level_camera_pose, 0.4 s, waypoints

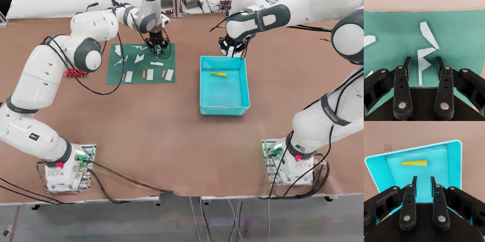R 226 846 776, 0 100 -1, 98 0 -21, 25. L -162 1014 962, 0 100 0, 100 0 0, 42. Camera 1028, -2 90 43, 100 2 0
R556711444500600499598500479025 L460754490500600500600500500042

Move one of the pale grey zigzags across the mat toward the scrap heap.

R557711444500600499598500479025 L460754491500600500600500500037
